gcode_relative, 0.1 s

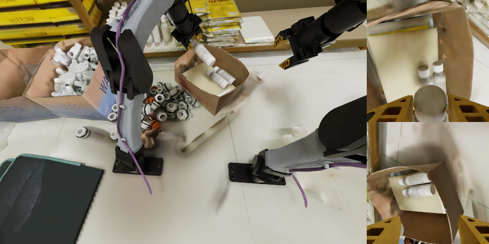R 337 -257 184, 42 19 -89, -81 -35 -46, 50. L 469 29 140, 34 -33 -88, 51 -72 47, 27. Camera -70 14 482, 45 8 -89, 7 -100 -5

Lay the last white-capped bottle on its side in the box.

T1 G91 G1 X0.0 Y0.0 Z0.0 A0.0 B0.0 C0.0 S49.7
T2 G91 G1 X-5.7 Y-8.8 Z-7.7 A-1.2 B2.1 C0.0 S0.0
